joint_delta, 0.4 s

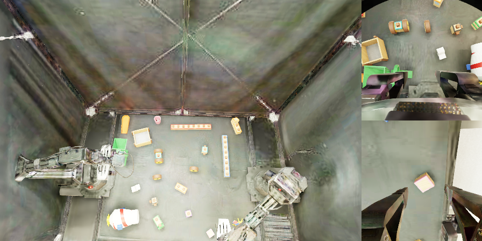R joints 44 10 16 -3 65 -134, -255 -192 82, 6 0 -100, -100 0 -6, 50. L joints 10 -55 46 -1 77 10, 29 312 214, 6 -35 -94, -100 -2 -6, 51. Camera -219 11 1244, 44 0 -90, 3 -100 2

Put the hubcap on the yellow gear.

R470512480516500283501 L500500500500500500501
